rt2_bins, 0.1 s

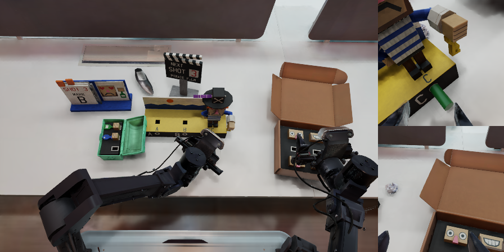R 307 -358 215, 93 8 -35, 8 -100 -3, 69. L 337 -77 104, 76 -47 -45, -59 -78 -20, 35. Camera -2 -3 876, 46 -1 -89, 0 -100 1

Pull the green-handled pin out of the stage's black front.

0 128 128 128 128 128 128 52 121 124 117 122 130 149 158
